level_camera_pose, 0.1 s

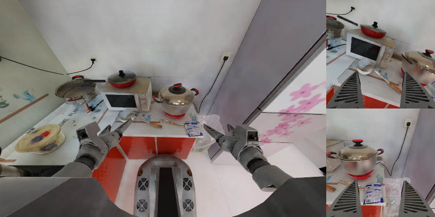R 300 410 315, 4 39 92, 100 -3 -3, 119. L -236 400 322, -1 37 93, 95 -29 13, 119. Base. Camera 684, 0 66 75, 100 -1 0
R575602329504539592600497497119 L441600331499537593595471513119 B500500500

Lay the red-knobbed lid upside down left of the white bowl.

L444600336501535594596473509119
